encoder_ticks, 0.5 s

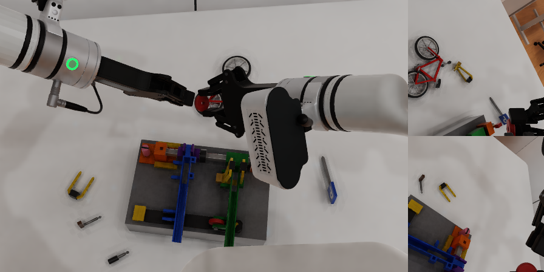R joints 44 78 -135 -108 47 38 329, 395 -6 205, 45 59 -67, 78 12 62, 23. L joints -58 -76 -48 -60 -130 63 -165, 394 34 226, 1 -75 -67, -45 -60 66, 14. Camera 87 33 753, 42 -4 -91, -10 -100 0
2549,2933,508,821,2580,2486,5794,23,1384,1181,1499,1365,574,2765,174,14

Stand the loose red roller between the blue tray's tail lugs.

2549,2933,508,821,2580,2486,5794,0,1375,1150,1511,1377,587,2745,170,14
